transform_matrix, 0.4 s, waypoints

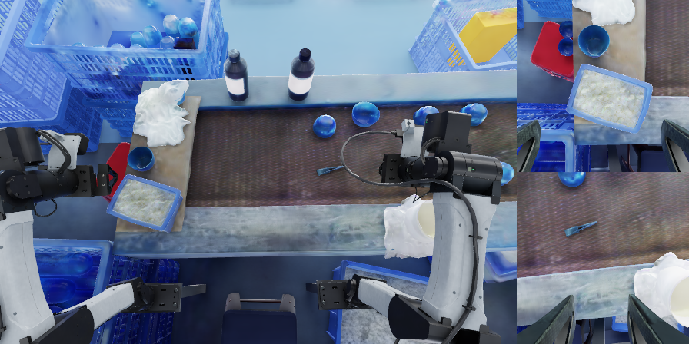R 285 -358 318, 39 -3 -92, -10 -100 -1, 44. L 277 354 336, 45 -1 -89, -1 -100 1, 98. Camera 48 -44 918, 37 1 -93, -1 -100 -2
right matrix: 0.917 -0.098 0.387 0.285 -0.094 -0.995 -0.030 -0.358 0.388 -0.008 -0.921 0.318; gripper: 0.044
left matrix: 0.894 -0.007 0.448 0.277 -0.004 -1.000 -0.008 0.354 0.448 0.005 -0.894 0.336; gripper: 0.098

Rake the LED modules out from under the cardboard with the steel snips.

right matrix: 0.874 -0.416 0.253 0.324 -0.381 -0.908 -0.176 -0.353 0.303 0.057 -0.951 0.276
